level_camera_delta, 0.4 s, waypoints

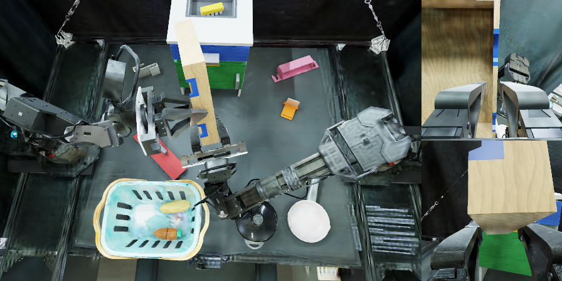R -21 521 250, -22 -36 91, 97 -6 22, 36. L -23 408 208, 97 -5 22, 19 -42 -89, 13. Camera 777, -1 94 34, 100 1 0

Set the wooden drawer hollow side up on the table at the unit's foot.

R500500502500500500516 L500499499500501500487
